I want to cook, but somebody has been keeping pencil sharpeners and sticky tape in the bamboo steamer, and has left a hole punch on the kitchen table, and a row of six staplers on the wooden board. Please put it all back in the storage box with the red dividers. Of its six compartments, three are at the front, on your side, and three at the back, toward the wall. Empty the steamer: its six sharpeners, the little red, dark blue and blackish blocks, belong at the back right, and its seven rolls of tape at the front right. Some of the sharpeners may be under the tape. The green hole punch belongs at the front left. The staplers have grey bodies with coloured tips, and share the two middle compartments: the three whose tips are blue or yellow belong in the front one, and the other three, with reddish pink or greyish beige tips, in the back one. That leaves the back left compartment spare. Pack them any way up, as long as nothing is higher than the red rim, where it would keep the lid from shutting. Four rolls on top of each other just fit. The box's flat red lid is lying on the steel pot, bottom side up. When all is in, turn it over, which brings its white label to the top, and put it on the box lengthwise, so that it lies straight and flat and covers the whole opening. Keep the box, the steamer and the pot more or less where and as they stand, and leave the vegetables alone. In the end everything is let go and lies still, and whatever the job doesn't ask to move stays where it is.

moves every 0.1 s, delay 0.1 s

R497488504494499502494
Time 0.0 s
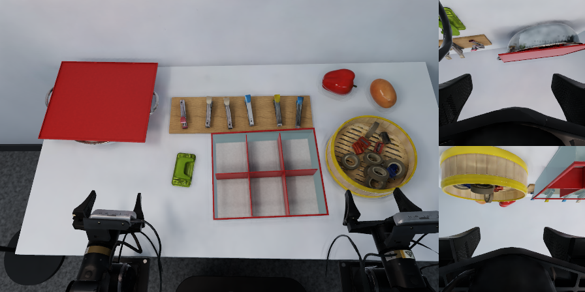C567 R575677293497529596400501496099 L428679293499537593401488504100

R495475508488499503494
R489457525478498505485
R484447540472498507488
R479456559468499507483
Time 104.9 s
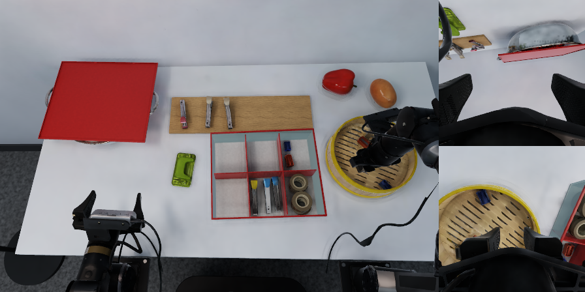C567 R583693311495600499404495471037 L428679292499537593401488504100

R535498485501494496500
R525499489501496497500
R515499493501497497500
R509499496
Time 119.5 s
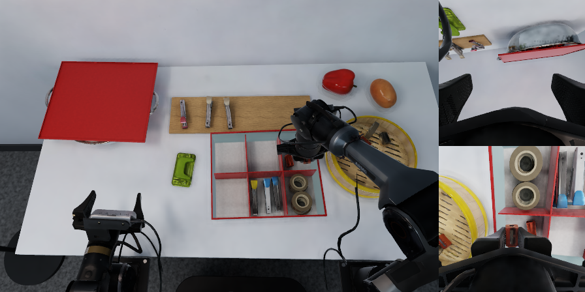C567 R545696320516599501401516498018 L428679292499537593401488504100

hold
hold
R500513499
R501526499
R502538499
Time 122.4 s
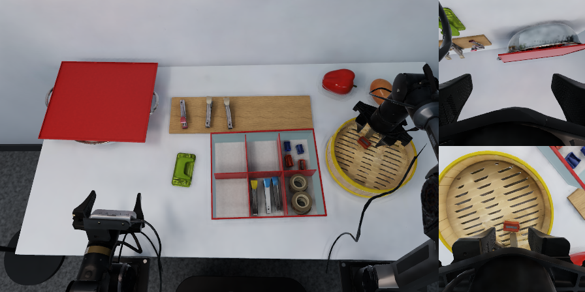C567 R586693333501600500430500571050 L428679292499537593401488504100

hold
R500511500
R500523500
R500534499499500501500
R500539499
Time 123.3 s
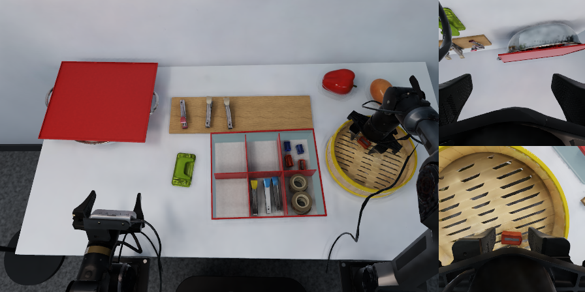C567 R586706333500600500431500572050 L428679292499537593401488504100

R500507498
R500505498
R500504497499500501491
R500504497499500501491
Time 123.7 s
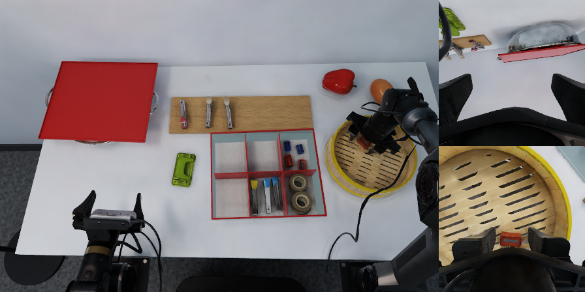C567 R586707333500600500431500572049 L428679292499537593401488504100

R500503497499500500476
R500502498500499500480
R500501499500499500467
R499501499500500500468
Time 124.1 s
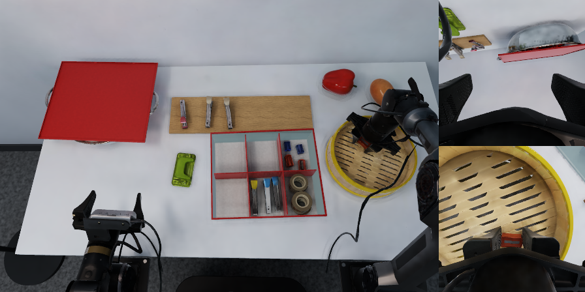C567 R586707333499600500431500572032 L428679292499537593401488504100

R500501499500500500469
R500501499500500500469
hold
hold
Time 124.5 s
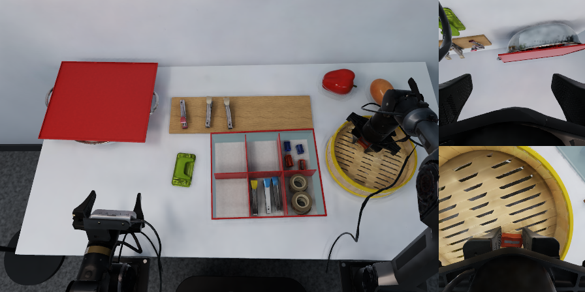C567 R586707333499600500431500572032 L428679292499537593401488504100

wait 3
R500486499
R500471499
R488456498500488500490
R476444500501476500490
R448456498502467500490
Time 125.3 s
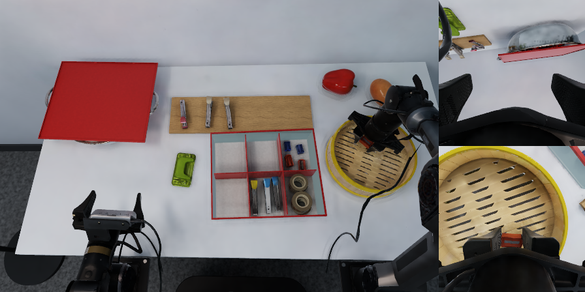C567 R585701331499600498427500568032 L428679292499537593401488504100

R425472494502463500490
R414485491502462500490
R414489490502462500490
R428495491502467500490
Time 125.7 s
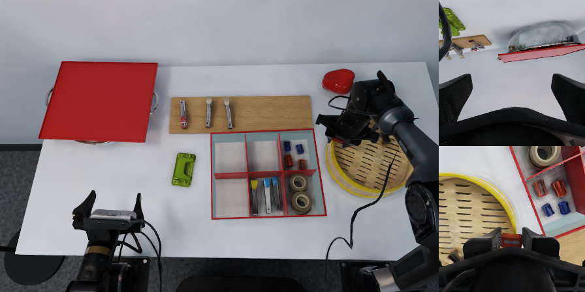C567 R559694329499600499404500529032 L428679292499537593401488504100

R440499494502471500490
R458502498502479500490
R470502502502485500490
R482498505503492501490
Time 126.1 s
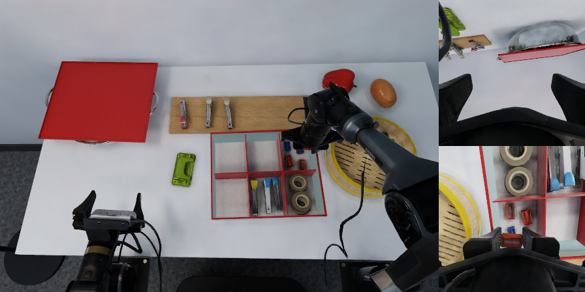C567 R544696326500600497400500504032 L428679292499537593401488504100

R490495507503496501490
R494493507503498501490
R495493506503499501490
R495493506503499501490
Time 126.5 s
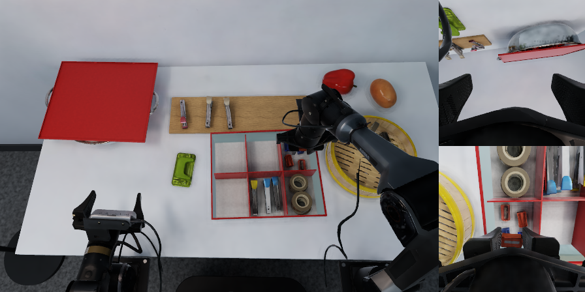C567 R542697326500600497400500499032 L428679292499537593401488504100

R495493506503499501490
R495493505
R497495504
R499497502
hold
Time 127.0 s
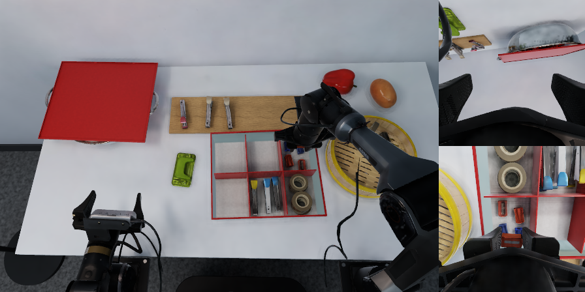C567 R541696327499600500400499499032 L428679292499537593401488504100

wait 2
R501510499
R501521499
R502531498
R503538496
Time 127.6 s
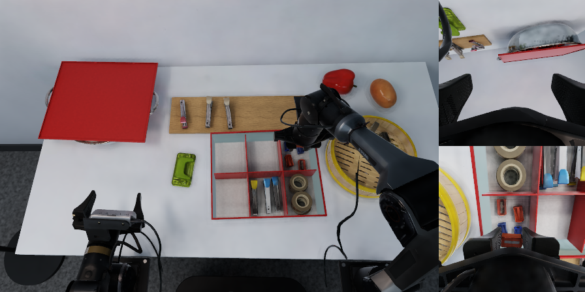C567 R540698328498600501400498499032 L428679292499537593401488504100

R504534496
R503528496
R503518497499500499506
R503511497
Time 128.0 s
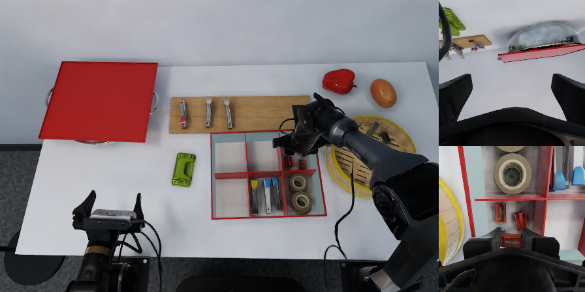C567 R541707327498600501400498499032 L428679292499537593401488504100

R503507497498500499514
R503505496498500499505
R504493496
R503479497
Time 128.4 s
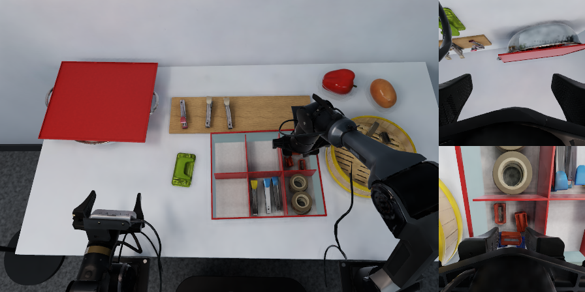C567 R541708327498600501400498499039 L428679292499537593401488504100

R507457498501498500500
R511437501504496501500
R537447504504495501500
R562466506503494499500
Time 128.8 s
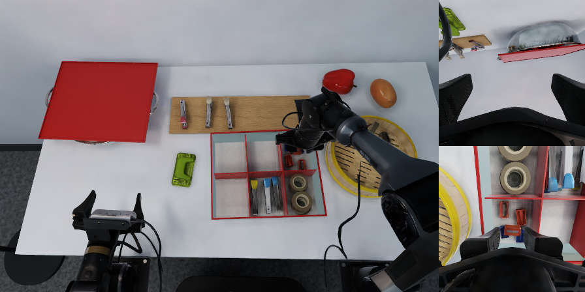C567 R543696327498600502400498496037 L428679292499537593401488504100

R580485506501494498500
R584495504499494498500
R584498502499493498500
R583498502499493498500
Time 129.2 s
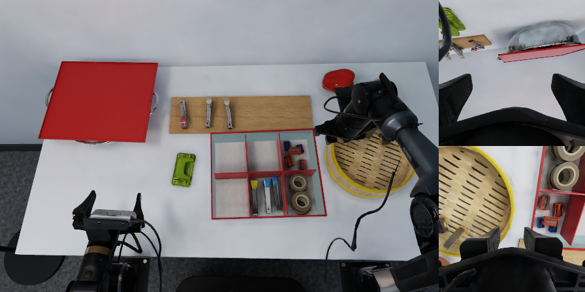C567 R567690330499600504401499490037 L428679292499537593401488504100

R577498501500493498500
R571498502500493498500
R558498504500494499500
R548498504499495499500
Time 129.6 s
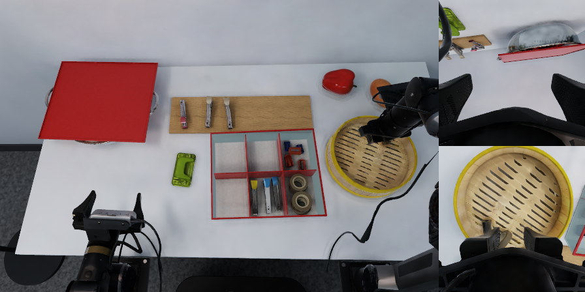C567 R592690330500600505401501483037 L428679292499537593401488504100

R534498502499497500500
R524498501
R513499500
R506499500
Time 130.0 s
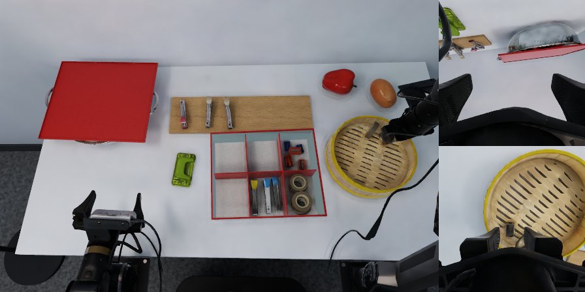C567 R604690331501600504402502479037 L428679292499537593401488504100

R502498500
R501498501
R501498501
hold
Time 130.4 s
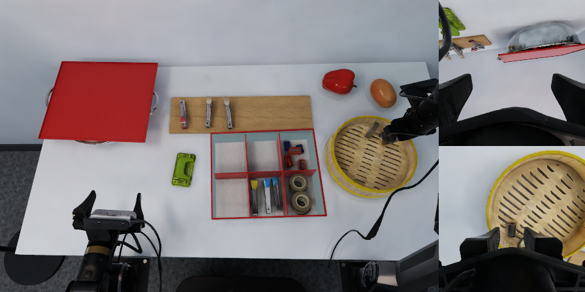C567 R604690331501600504402502479037 L428679292499537593401488504100

hold
hold
hold
hold
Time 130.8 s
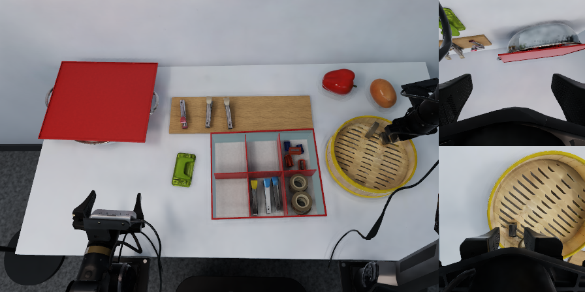C567 R605690331501600504402502479037 L428679292499537593401488504100

R500513500499500500500
R500527500497500501500
R500540499
R499547499
R499540499
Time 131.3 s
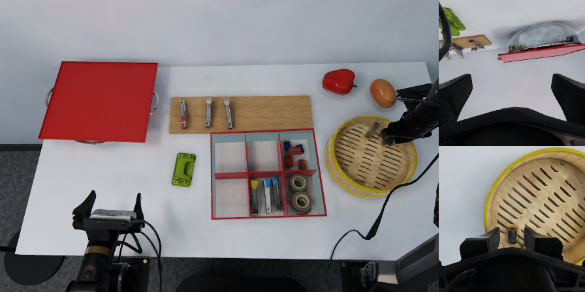C567 R605697331500600500402500479037 L428679292499537593401488504100

R499530500
R499518501
R499511501
R498506503
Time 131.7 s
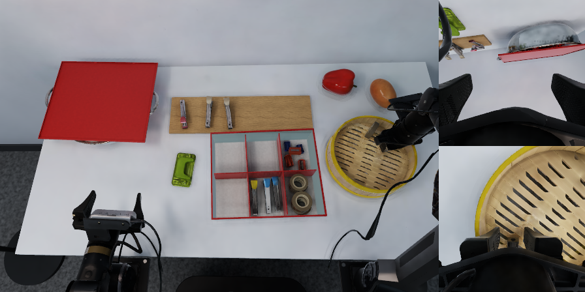C567 R605706331500600500402500479037 L428679292499537593401488504100

R497504505
R496503506
R496501508
R496501506500500500494
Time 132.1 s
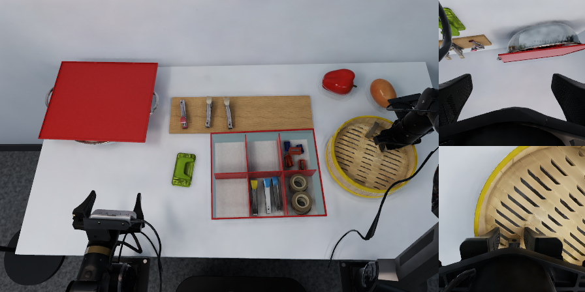C567 R605708332500600500402500479037 L428679292499537593401488504100

R496501504500500500494
R496500503500500500491
R497500502500500500493
R497499501500500500479
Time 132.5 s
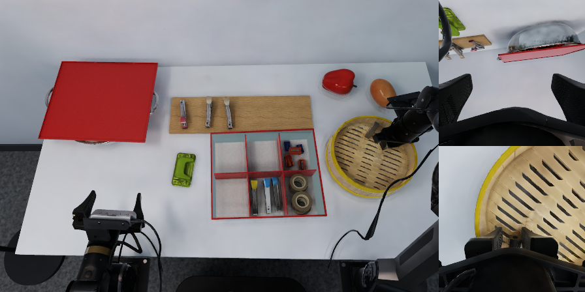C567 R605708333500600500402500479028 L428679292499537593401488504100

R497499501500500500482
R497499501500500500482
R498499501501500500482
R499500500501500500482
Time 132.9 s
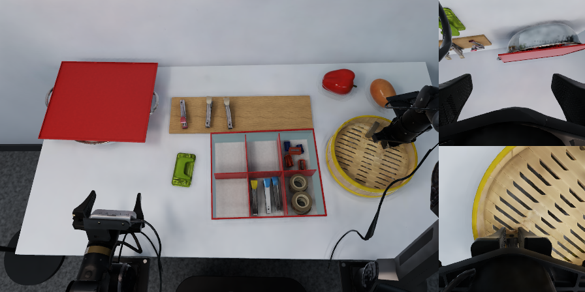C567 R604708333500600500402500479018 L428679292499537593401488504100

hold
hold
hold
hold
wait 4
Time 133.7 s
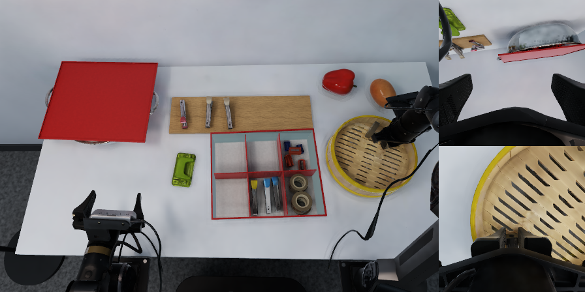C567 R604708333499600500402499479018 L428679292499537593401488504100

hold
R499486499
R498472498
R496449497503501499490
R494431499507502498490
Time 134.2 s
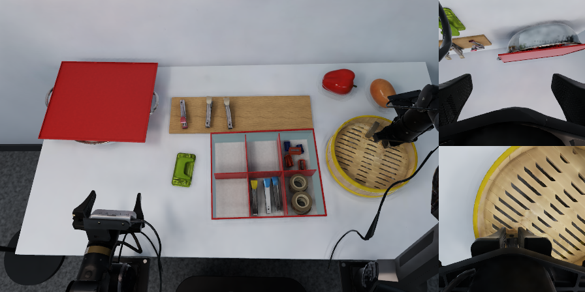C567 R604703333500600501402500479018 L428679292499537593401488504100

R467444498507504499490
R441464495504505501490
R421485492501506502490
R416496488498507503490
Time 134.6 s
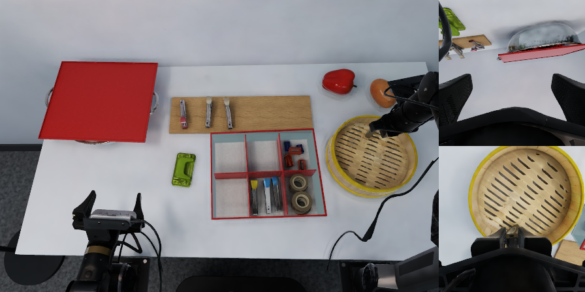C567 R588686332500600508401502483018 L428679292499537593401488504100

R416500488498508503490
R417499489499508503490
R422503489499508503490
R427507490499508502490
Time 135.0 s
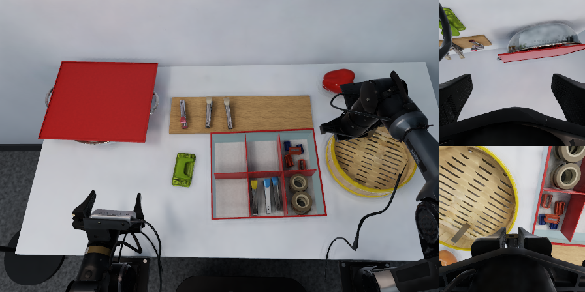C567 R563686330498600507401498489018 L428679292499537593401488504100

R444517493495507500490
R458527497492506498490
R473525502494504498490
R482519502497503498490
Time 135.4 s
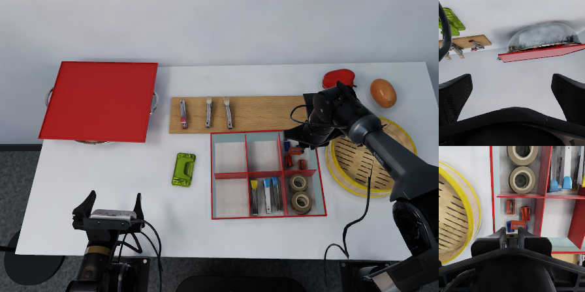C567 R544692326498600501400498496018 L428679292499537593401488504100

R490509503
R494503505
R498501505
R499500505
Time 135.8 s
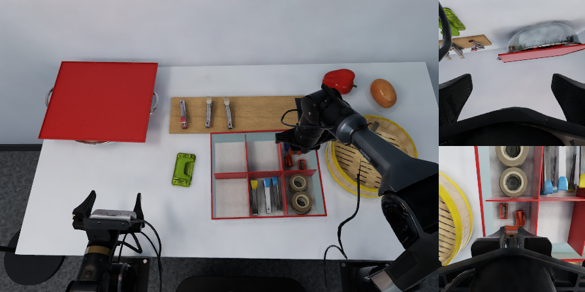C567 R541696326499600498400499498018 L428679292499537593401488504100

R499500504
R500500503
hold
hold
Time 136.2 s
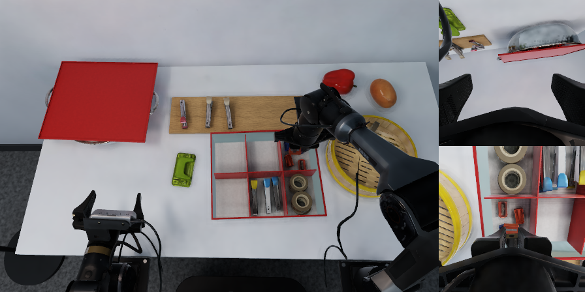C567 R541696327499600499400499498018 L428679292499537593401488504100

hold
hold
R501512500
R501525500
R502530498
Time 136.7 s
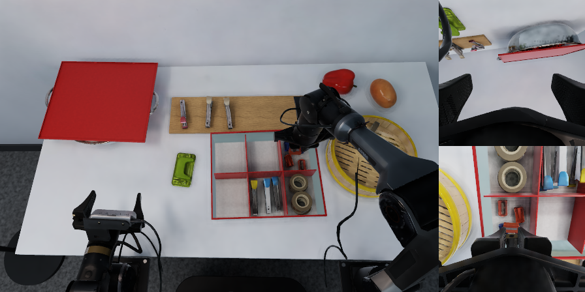C567 R540697328499600500400499498018 L428679292499537593401488504100

R504530495
R504520495499500500506
R503511496
R503505496499500500514
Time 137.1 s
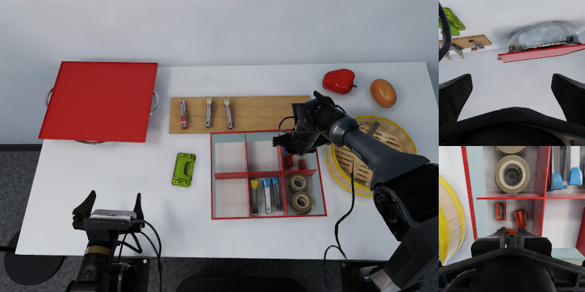C567 R540705328499600501400499498018 L428679292499537593401488504100

R503503496499500499505
R503489495
R503476495
R518463500499510500510
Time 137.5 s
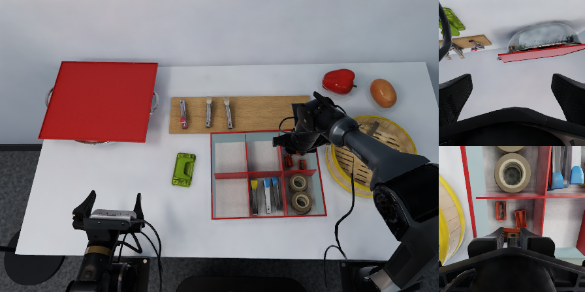C567 R541704328499600501400499498023 L428679292499537593401488504100

R533454505499519500510
R557465512500525500514
R574480515499526500509
R583491516501525501513
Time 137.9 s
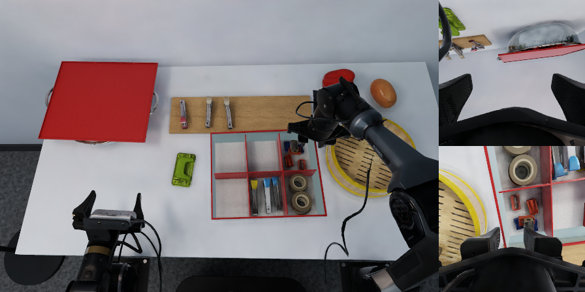C567 R552693330499600501401499517038 L428679292499537593401488504100

R585495517504525501510
R578495516504522501513
R572495515503521501508
R559496514502517501508
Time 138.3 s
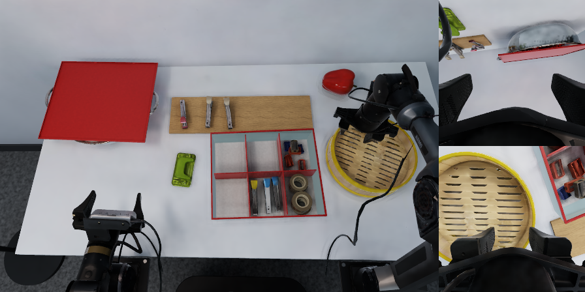C567 R580692335500600503410499544055 L428679292499537593401488504100

R549498512500514501505
R533499508500510501505
R522499504499507501500
R511499501499504501500
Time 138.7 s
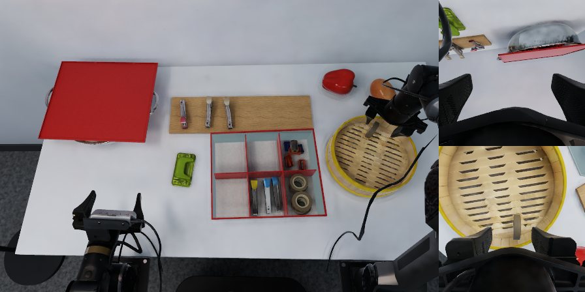C567 R595692339501600505418498557062 L428679292499537593401488504100

R505498499
R502498498
R501498498
R501498498
R501498498
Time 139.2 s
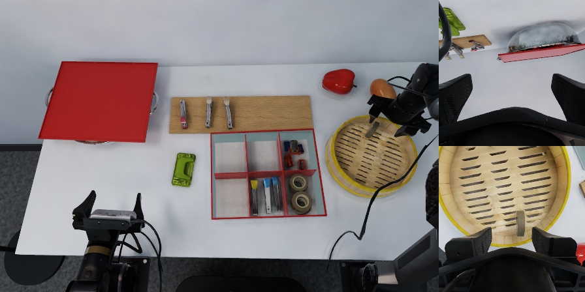C567 R597692340501600505419498559063 L428679292499537593401488504100

hold
hold
hold
hold
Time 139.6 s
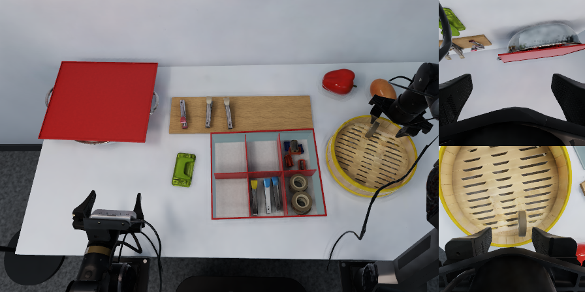C567 R598692339501600504420499559063 L428679292499537593401488504100

hold
R500510501498500501500
R500519501496500501500
R500523500496500501500
R500522500
